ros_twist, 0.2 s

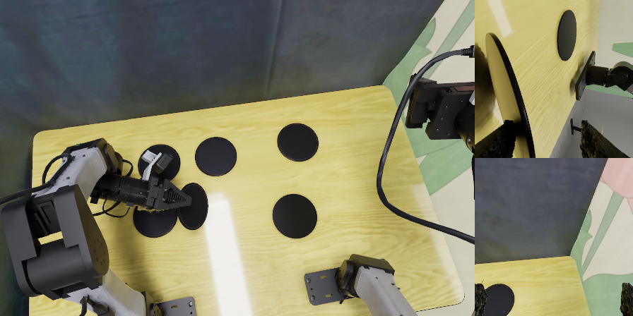R 260 -315 438, 84 -23 -48, -20 -97 12, 93. L 238 116 99, -27 -85 -45, -16 -42 89, 47. Camera 67 22 824, 33 -6 -94, -18 -98 0

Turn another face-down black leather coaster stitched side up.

right_twist: {linear: {x: 0.000, y: 0.000, z: 0.000}, angular: {x: 0.00, y: 0.00, z: 0.00}}
right_gripper: {position: 0.093}
left_twist: {linear: {x: -0.001, y: 0.002, z: -0.001}, angular: {x: -0.02, y: -0.02, z: -0.01}}
left_gripper: {position: 0.046}
